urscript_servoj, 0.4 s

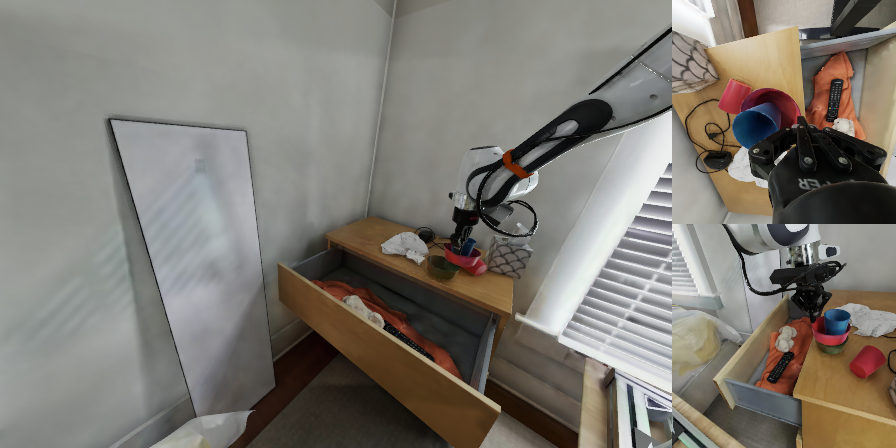R joints -45 8 21 -132 -17 142 -14, 480 -238 139, -1 -15 -99, -5 99 -15, 1. Camera 245 522 461, 72 -60 -36, -62 -78 8
servoj([-0.7918, 0.1365, 0.3713, -2.3037, -0.3002, 2.4812, -0.2478])
rq_move(251)

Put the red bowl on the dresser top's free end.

servoj([-0.8425, 0.0055, 0.3398, -2.4854, -0.2472, 2.5821, -0.3608])
rq_move(254)
